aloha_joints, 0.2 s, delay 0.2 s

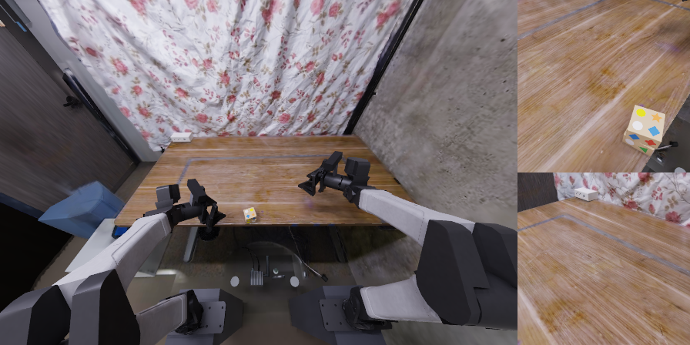R joints -6 91 53 10 -51 -19, 415 -166 159, 63 72 -29, 74 -67 -4, 74. L joints 14 78 41 -16 55 44, 314 204 107, 54 -71 -46, -78 -62 3, 74. Camera 11 36 644, 69 0 -72, -2 -100 -1
[0.246, 1.354, 0.724, -0.277, 0.956, 0.775, 1.00, -0.098, 1.581, 0.926, 0.178, -0.883, -0.334, 1.00]

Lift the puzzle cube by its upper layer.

[0.269, 1.503, 0.722, -0.381, 1.122, 1.097, 1.00, -0.099, 1.729, 0.933, 0.248, -1.084, -0.436, 1.00]
